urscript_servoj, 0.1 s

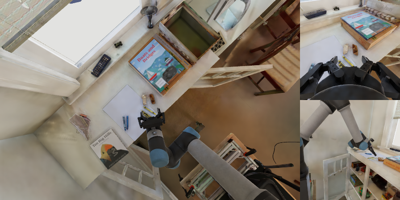R joints -177 -51 107 -185 -114 26, 704 69 451, 60 -37 -71, -53 -85 0, 85. Camera 714 58 1227, 5 -4 -100, -68 -73 0
servoj([-3.0932, -0.8963, 1.8694, -3.2346, -1.9849, 0.4504])
rq_move(1)

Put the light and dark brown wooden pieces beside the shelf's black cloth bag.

servoj([-3.1025, -0.8891, 1.8575, -3.2344, -1.9845, 0.4493])
